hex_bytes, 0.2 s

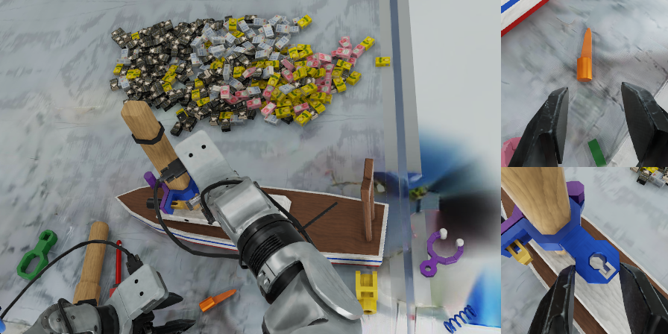R -186 614 396, -38 70 60, 85 0 53, 30. L -248 684 242, 63 70 33, 48 -2 -88, 37. Camera 717, -17 81 56, 98 21 0

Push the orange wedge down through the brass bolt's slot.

800800800800800800FFF7F880A8058037FA8108B9
